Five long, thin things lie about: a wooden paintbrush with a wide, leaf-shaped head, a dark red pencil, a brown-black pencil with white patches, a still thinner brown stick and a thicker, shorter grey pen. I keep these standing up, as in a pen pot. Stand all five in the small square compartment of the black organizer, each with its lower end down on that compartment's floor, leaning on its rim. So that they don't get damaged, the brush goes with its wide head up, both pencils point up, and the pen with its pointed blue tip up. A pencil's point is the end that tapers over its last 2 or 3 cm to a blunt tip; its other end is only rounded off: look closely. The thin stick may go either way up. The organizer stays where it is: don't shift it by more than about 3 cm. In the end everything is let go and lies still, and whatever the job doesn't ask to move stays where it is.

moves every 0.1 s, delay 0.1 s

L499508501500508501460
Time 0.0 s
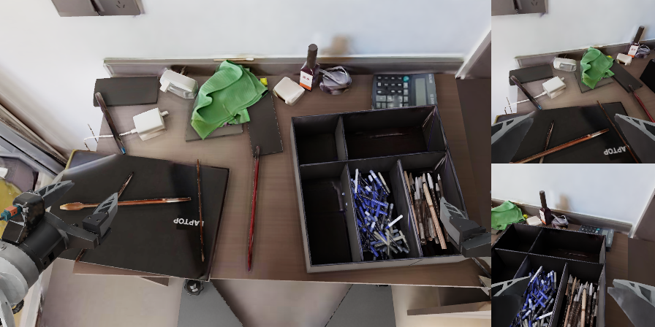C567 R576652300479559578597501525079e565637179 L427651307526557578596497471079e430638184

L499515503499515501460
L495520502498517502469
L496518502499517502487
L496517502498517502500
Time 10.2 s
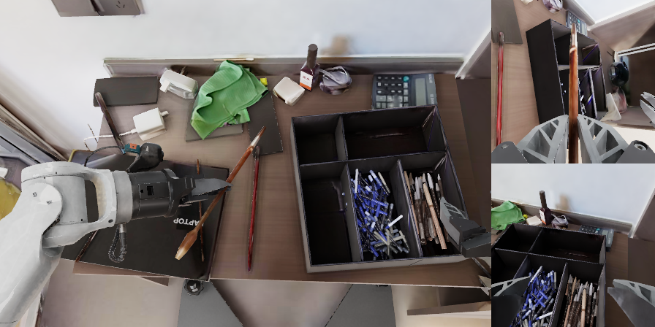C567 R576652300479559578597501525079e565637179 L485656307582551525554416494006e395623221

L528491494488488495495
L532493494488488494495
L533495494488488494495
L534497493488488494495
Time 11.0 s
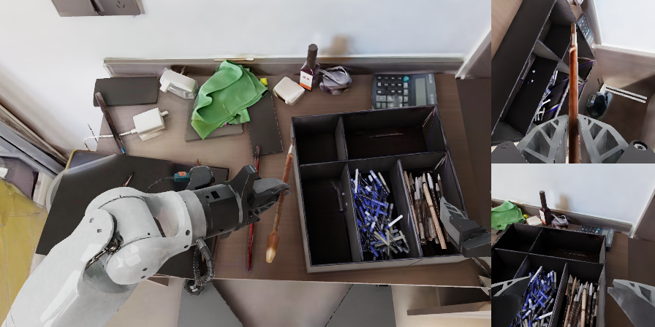C567 R576652300479559578597501525079e565637179 L509653304578550538533416544006e406633221

L537498495488488493495
L533499503488488493495
L529499512488488493495e542518506
L521501524488488494495e541514512
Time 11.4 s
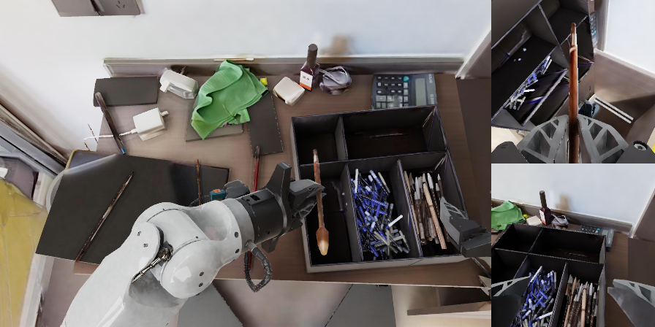C567 R576652300479559578597501525079e565637179 L523652304574551543516424563006e420641222

L516502531489488494495
L509501526493492497495
L509503526494494498495
L510505531495494497495
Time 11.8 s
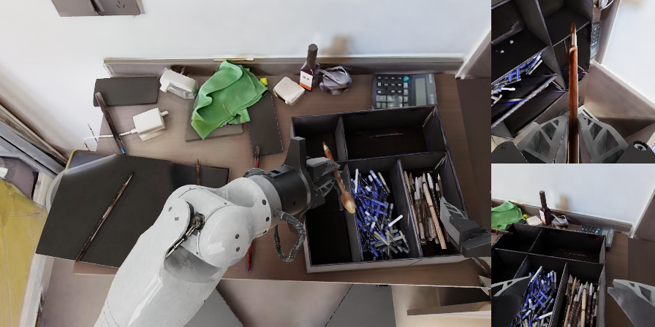C567 R576652300479559578597501525079e565637179 L529653314571553546502433574006e434644227

L511506534495495497495
L508518525497497499495
L507528517
L506535511e514502499
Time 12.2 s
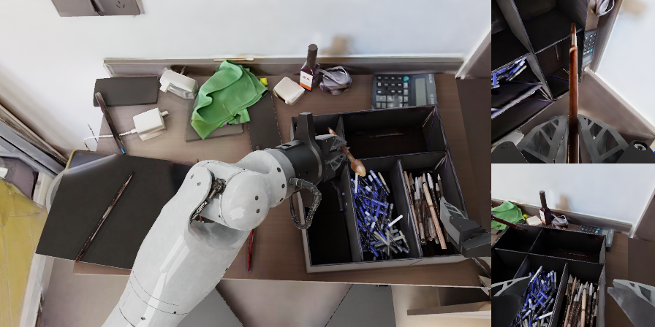C567 R576652300479559578597501525079e565637179 L534658325570553548495437577006e441644233

L504522506e511501498
L502520503
L502521502
L502523500
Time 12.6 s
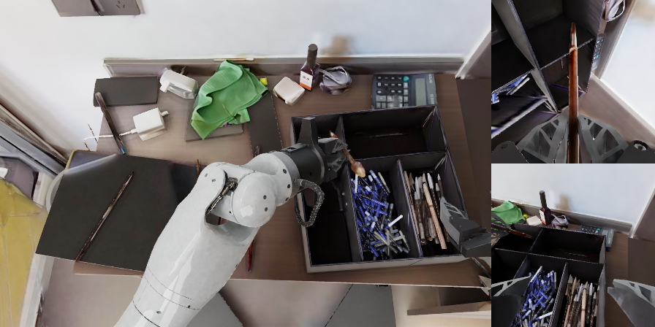C567 R576652300479559578597501525079e565637179 L535668328570553548495437577006e444645232

L502519499
L501514500
L501512500
L502509500
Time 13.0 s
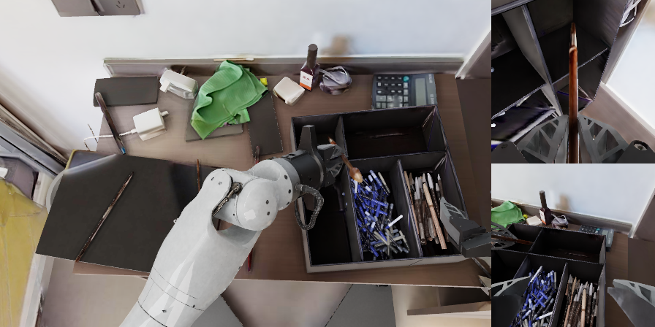C567 R576652300479559578597501525079e565637179 L536674328570554548495437578006e445645232

L502508499
L501506499
L501506499
L501506500
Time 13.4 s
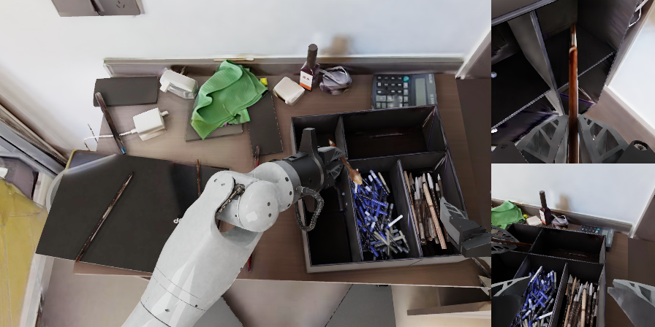C567 R576652300479559578597501525079e565637179 L536677328570554548495437578006e446645232

L501507500
L501505500
L501502499
hold
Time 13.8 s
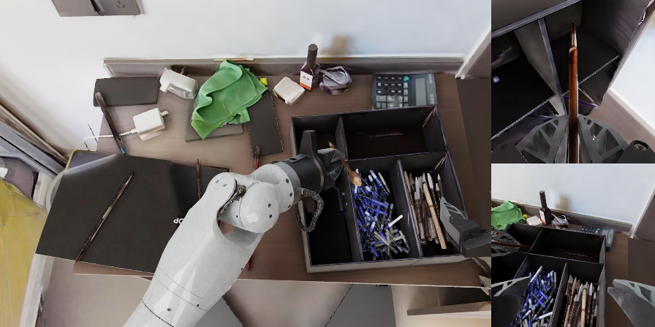C567 R576652300479559578597501525079e565637179 L536679328570554547495437578006e446645232

hold
hold
L500500500500500500535
L500500500500500500535
L500500500500500500526
